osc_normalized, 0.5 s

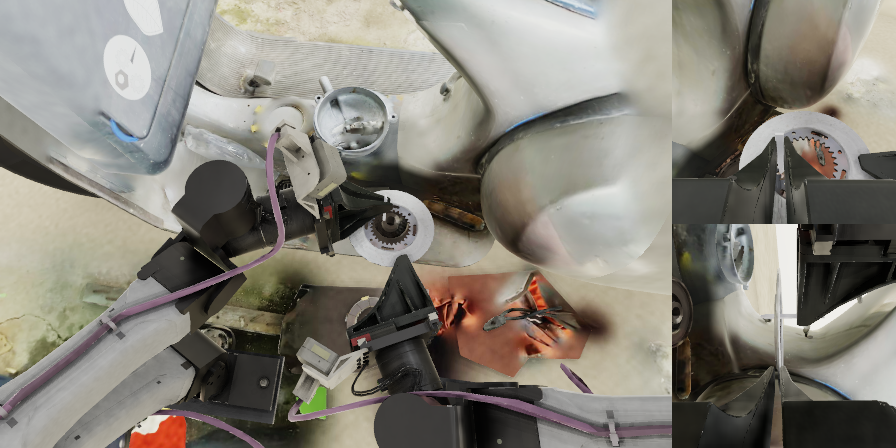R 146 -34 197, 89 44 -10, 11 1 99, 4. L 218 -6 220, 42 -91 -5, -90 -42 8, 5. Camera -14 -10 736, 36 10 -93, 13 -99 -6

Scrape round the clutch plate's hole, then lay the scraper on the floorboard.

[0.004, -0.004, -0.002, 0.000, 0.000, 0.000, 1.00, -0.027, -0.095, -0.014, -0.049, 0.005, -0.186, 1.00]
